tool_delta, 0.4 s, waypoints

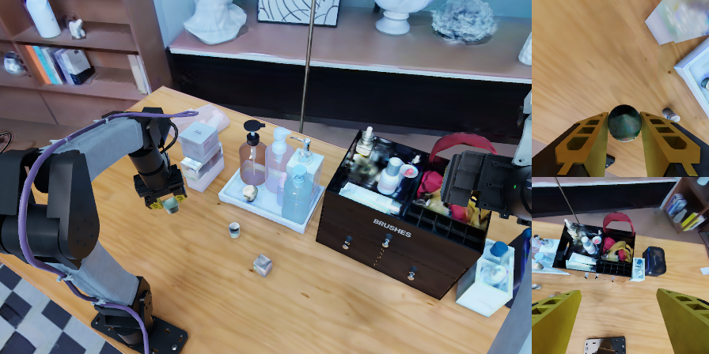R 304 314 272, 32 71 62, 92 -7 -39, 93. L -231 602 497, 7 99 10, 94 -10 34, 35. Camera 705, 0 72 69, 100 0 0

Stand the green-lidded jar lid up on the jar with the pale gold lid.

R500500500500500500501 L515604473489558544465
